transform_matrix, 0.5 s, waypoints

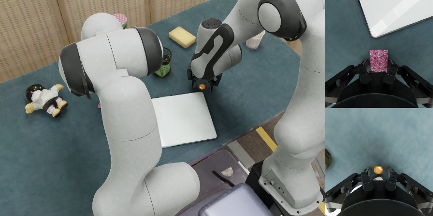R 450 -182 16, -1 0 -100, -67 -74 0, 56. L 536 188 14, -1 1 -100, -83 56 2, 64. Camera -293 346 1121, 52 -24 -82, -42 -91 0
right matrix: 0.740 -0.672 -0.006 0.450 -0.672 -0.740 -0.001 -0.182 -0.003 0.005 -1.000 0.016; gripper: 0.056
left matrix: -0.556 -0.831 -0.014 0.536 -0.831 0.556 0.011 0.188 -0.001 0.018 -1.000 0.014; gripper: 0.064

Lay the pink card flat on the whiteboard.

right matrix: 0.739 -0.674 -0.003 0.454 -0.674 -0.739 -0.001 -0.181 -0.001 0.003 -1.000 0.017
left matrix: -0.555 -0.831 -0.015 0.532 -0.832 0.555 0.010 0.189 0.000 0.018 -1.000 0.013; gripper: 0.060
